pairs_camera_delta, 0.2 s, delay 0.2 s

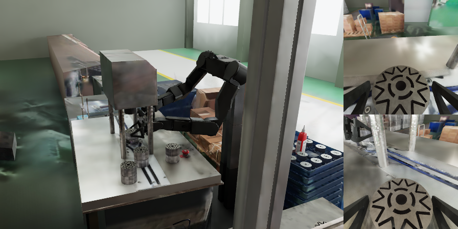R -212 25 2121, -48 52 -70, -87 -17 47, 94. L -237 103 1798, -95 30 -11, -21 -33 92, 94. Camera 780, 0 -94 -34

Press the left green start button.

R: position x=+1 y=+5 z=+4 rotation rx=+0.5 ry=+0.6 rz=-0.1 grip=+5 | L: position x=+1 y=+6 z=+2 rotation rx=+0.3 ry=+0.3 rz=-0.9 grip=+6
